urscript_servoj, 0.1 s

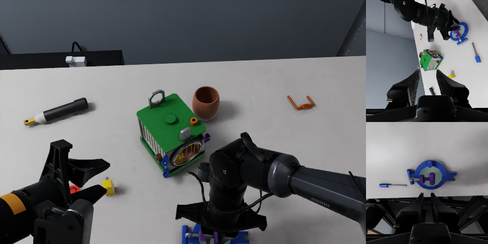R joints 50 101 -61 17 60 42, 171 -58 79, -22 12 -97, -17 -98 -8, 17. L joints -34 51 -43 -27 38 111, 217 134 268, 60 -59 -54, -51 24 -83, 40. Camera -8 16 719, 59 -4 -81, -6 -100 0
servoj([0.8733, 1.7604, -1.0582, 0.3023, 1.0510, 0.7256]) # right
rq_move(211) # right
servoj([-0.5997, 0.8829, -0.7577, -0.4671, 0.6622, 1.9390]) # left
rq_move(152) # left

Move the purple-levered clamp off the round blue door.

servoj([0.8696, 1.8067, -1.1114, 0.2430, 1.1267, 0.7096]) # right
rq_move(212) # right
rq_move(151) # left
